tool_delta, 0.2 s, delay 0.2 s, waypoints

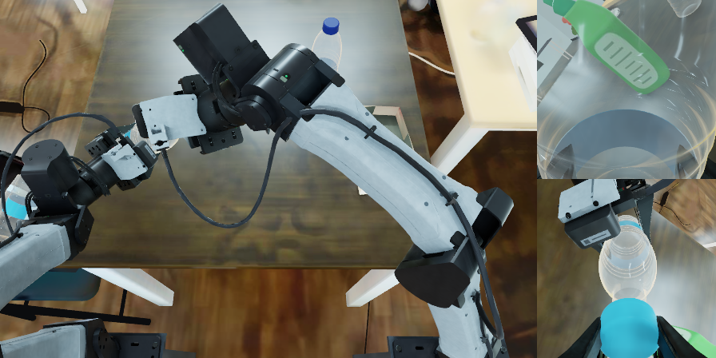R -130 477 323, -62 73 28, -27 -54 80, 31. L -237 603 374, 52 26 81, 52 66 -54, 60. Camera 749, -1 90 43, 100 1 0

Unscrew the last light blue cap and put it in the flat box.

R501499493500500500489 L499501501500499500490
